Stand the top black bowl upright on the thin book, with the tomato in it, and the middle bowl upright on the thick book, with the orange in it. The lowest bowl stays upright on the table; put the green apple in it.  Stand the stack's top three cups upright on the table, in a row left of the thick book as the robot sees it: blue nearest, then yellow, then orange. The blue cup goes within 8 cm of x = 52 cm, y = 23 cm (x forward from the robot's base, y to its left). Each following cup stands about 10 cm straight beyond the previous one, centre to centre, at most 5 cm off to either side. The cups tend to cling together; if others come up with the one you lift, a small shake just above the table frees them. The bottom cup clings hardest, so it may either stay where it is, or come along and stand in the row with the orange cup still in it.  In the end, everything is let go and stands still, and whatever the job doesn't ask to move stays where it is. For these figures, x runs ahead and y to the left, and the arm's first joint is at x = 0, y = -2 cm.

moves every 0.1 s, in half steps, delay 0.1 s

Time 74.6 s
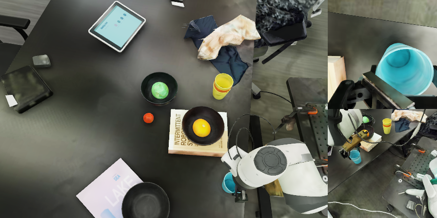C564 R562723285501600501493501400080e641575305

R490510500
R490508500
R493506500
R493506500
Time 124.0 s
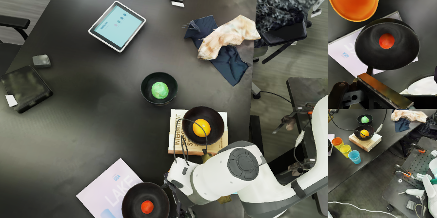C564 R499695265455588485532500405089e625590312

R502504501
hold
hold
hold
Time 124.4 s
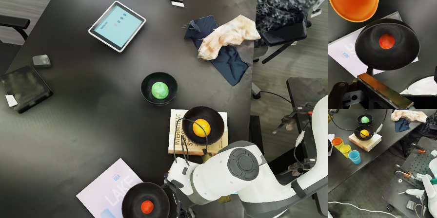C564 R499695266455588485532500405089e626590312

hold
hold
hold
hold
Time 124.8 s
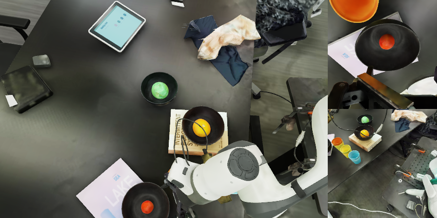C564 R499695266455588485532500405089e626590312

hold
hold
hold
hold
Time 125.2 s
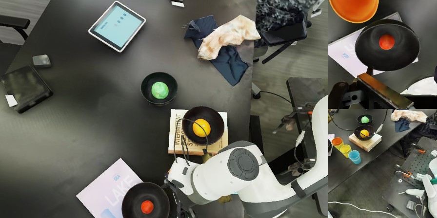C564 R499695266455588485532500405089e626590312

done
